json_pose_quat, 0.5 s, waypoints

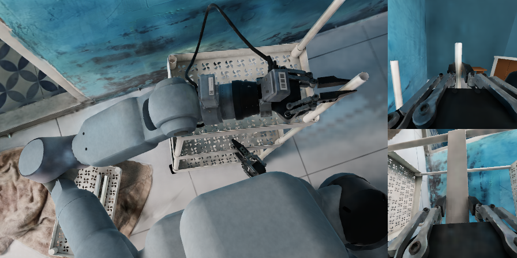R 206 -108 314, 93 34 -16, 19 -5 98, 45. L 194 -251 815, -24 -95 19, -96 26 8, 15. Camera 110 46 1458, 15 -5 -99, -32 -95 0
{"right": {"position": [0.206, -0.108, 0.314], "rotation": [0.339, 0.471, 0.600, 0.550], "gripper": 0.045}, "left": {"position": [0.194, -0.251, 0.815], "rotation": [0.627, 0.413, -0.485, 0.448], "gripper": 0.015}}

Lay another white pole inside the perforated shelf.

{"right": {"position": [0.206, -0.107, 0.314], "rotation": [0.339, 0.471, 0.601, 0.550], "gripper": 0.000}, "left": {"position": [0.183, -0.147, 0.797], "rotation": [0.650, 0.428, -0.483, 0.402], "gripper": 0.000}}
